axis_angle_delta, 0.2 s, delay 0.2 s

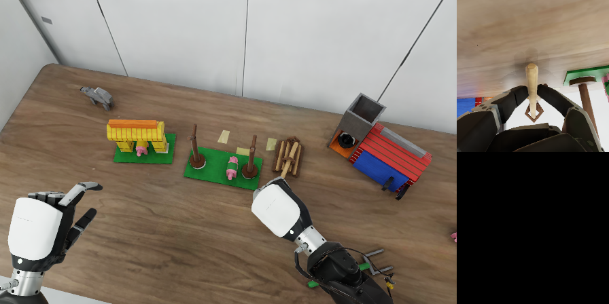R 477 -88 23, 78 -10 -62, 20 98 8, 9, tips -6 141 175, -4 170 169, -12 129 110, -34 125 105, -51 127 109. L 329 257 158, 66 -37 -66, 65 -17 74, 44, tips 55 123 171, 51 189 164, 41 132 105, 62 129 97, 78 128 96. Camera 169 -42 764, 46 10 -88, 22 -98 0

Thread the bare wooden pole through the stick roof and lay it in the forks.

right position: -0.2 -0.3 0.5; rotation: 0.74 0.44 0.51 4.3; gripper: 0.0; thumb: 0.0 0.0 0.0
left position: 0.0 0.0 0.0; gripper: 5.0; thumb: 0.0 0.1 0.0; index: 0.0 -0.1 0.0; middle: 0.0 0.0 0.0; ring: 0.0 0.0 0.0; little: 0.0 0.0 0.0
